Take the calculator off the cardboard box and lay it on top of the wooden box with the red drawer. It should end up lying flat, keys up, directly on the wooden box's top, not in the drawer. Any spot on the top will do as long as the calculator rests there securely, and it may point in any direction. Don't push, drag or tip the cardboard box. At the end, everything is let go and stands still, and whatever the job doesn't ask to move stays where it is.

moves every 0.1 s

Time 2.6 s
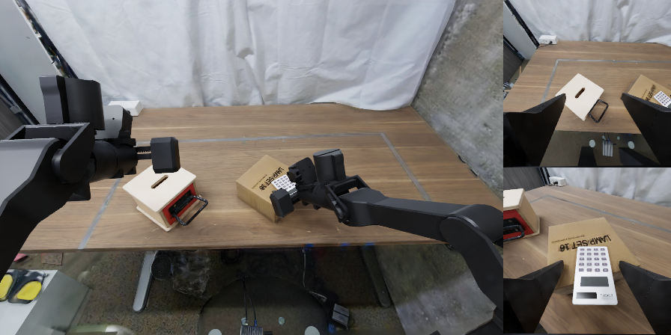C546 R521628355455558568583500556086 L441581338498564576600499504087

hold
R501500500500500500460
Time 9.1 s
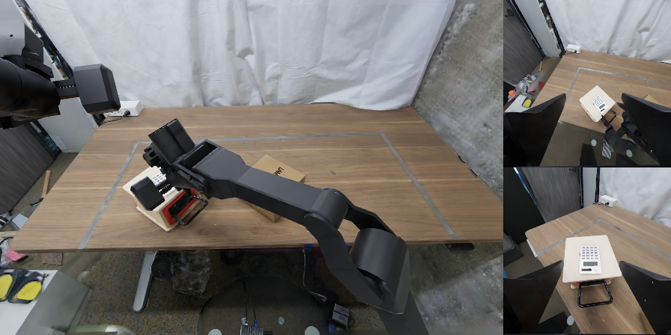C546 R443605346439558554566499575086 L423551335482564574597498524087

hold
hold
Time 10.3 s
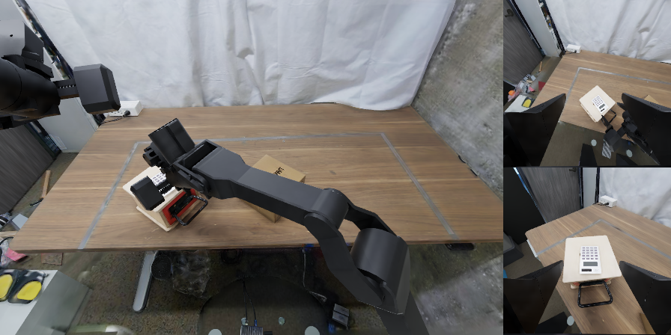C546 R443605346438557554566499575086 L423551335482564574597498524087

hold
hold
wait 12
done
